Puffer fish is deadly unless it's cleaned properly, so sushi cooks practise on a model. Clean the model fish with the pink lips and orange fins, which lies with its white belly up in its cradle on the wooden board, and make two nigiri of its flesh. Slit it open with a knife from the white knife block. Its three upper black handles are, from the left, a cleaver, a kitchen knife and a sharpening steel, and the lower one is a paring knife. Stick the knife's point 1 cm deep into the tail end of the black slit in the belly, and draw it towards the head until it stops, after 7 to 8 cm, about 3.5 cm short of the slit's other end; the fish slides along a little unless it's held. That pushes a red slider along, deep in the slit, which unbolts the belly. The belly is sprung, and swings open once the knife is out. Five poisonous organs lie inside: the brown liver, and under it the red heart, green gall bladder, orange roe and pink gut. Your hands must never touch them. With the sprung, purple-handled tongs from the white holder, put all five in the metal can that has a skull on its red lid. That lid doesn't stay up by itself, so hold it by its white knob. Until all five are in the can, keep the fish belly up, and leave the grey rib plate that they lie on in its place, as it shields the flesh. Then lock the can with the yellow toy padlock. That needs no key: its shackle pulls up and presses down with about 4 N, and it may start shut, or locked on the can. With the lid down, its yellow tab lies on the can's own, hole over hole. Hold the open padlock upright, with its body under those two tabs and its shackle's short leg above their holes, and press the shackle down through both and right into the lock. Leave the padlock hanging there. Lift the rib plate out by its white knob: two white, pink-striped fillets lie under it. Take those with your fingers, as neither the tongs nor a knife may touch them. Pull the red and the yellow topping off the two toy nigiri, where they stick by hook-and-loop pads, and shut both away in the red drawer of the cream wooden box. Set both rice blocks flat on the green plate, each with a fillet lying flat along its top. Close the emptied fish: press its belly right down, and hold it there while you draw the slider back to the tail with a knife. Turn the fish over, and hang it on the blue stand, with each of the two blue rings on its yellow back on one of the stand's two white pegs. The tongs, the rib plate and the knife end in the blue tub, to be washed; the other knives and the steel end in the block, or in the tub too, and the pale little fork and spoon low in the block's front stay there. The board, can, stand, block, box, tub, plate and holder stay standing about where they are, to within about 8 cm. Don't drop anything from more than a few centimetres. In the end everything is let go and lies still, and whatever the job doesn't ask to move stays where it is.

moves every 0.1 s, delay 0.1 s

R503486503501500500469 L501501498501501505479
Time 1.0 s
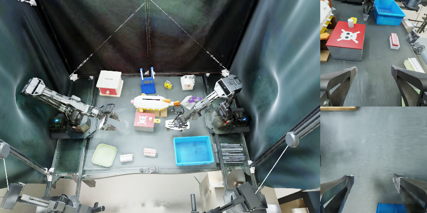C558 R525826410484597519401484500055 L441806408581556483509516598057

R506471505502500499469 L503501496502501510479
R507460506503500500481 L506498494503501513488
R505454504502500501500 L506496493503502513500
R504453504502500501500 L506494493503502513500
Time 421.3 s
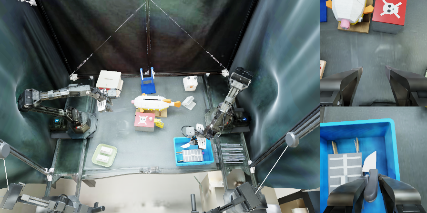C558 R550817383454589499499499400013 L429798435546589503494500600040

R512521498 L502501502
R513524498501499498490 L502500503
R513524499501499498490 L502501503
R510518500 L502501503
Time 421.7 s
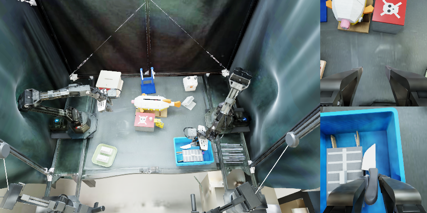C558 R553821383454589499499498400013 L429798435546589503494500600040

R507515499 L502501503
R506514499 L502501503
R506514500 L502501503
R506513499 L502501503
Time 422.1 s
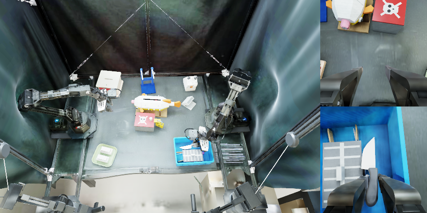C558 R554824383454589499499498400013 L429798435546589503494500600040

R506513499 L502501503
R506513499 L502501502
R506513500 L502500503
R505511499 L502500502
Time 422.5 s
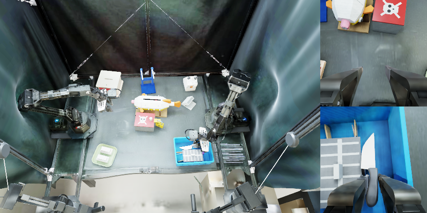C558 R555827383454589499499498400013 L429798435546589503493500600040

R504508499 L502500502
R504507500 L502500502
R503507500 L502501503
R503506499 L502500502
R503506500501499498514 L502500502
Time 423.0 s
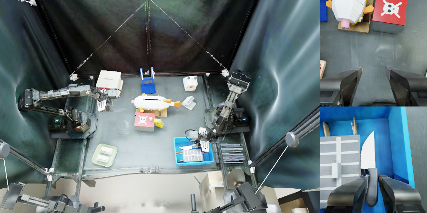C558 R556827383454589499499499400012 L429798435546589503493500600040

R504506500501499498513 L501499502
R503506500501499499510 L501500502
R502505500 L501500502
R501504499 L501500502
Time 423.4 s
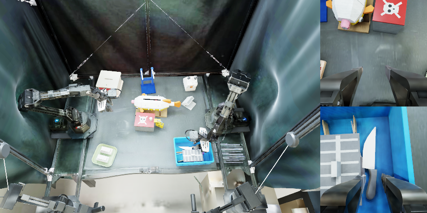C558 R556827383455589499500499400024 L429798435546589503493500600040

R502505499 L501500502
R502505500 L501500502
R502504499 L501500502
R502505499 L501500502
R502504499 L501500502
R502504499 L501500502
R502505499 L501500502
R502504498 L501500502
R502504499 L501500502
R502505499 L501500502
R502504498 L502500502
R502504499 L501500502
R502504499 L501500502
R502504499 L501500502
R502504498 L501500502
R502504499 L501500502
R502504498 L501500502
R502505500 L501500502
R502504499 L501500502
R502504499 L501500502
R502504498 L501500502
R502504498 L501500502
R502504499 L501500502
R502504498 L501500502
R502504499 L501500502
R502504498 L502500502
R504481499 L502499502
R506457499 L501499502
R504439497 L501499503
